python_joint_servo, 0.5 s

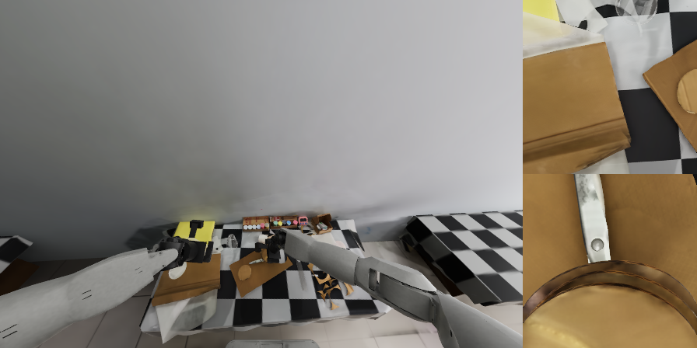R joints -39 -24 79 69 1 -30 44, 504 17 73, 0 30 -96, 100 6 2, 75. L joints 16 80 -47 -131 109 29 -53, 409 304 364, 42 -2 -91, -7 -100 -1, 89. Torso joints -378. Base. Camera 156 60 973, 77 0 -64, 0 -100 0
right.servo_j([-0.678, -0.414, 1.387, 1.205, 0.018, -0.524, 0.773])
right.gripper.move(0.075)
left.servo_j([0.271, 1.397, -0.828, -2.282, 1.901, 0.504, -0.917])
left.gripper.move(0.089)
torso.move(-0.378)
base.move(0.000, 0.000, 0.000)

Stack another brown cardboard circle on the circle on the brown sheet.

right.servo_j([-0.660, -0.313, 1.423, 1.212, 0.065, -0.678, 0.770])
right.gripper.move(0.071)
left.gripper.move(0.090)
base.move(0.000, 0.000, 0.001)
